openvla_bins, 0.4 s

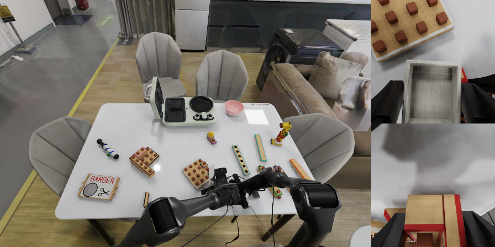R 200 342 852, -66 56 49, 11 73 -68, 47. L 138 298 827, -8 27 96, 99 -8 10, 51. Camera 875, 2 -69 -73

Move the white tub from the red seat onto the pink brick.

128 128 128 128 128 128 101 128 128 129 128 128 129 114
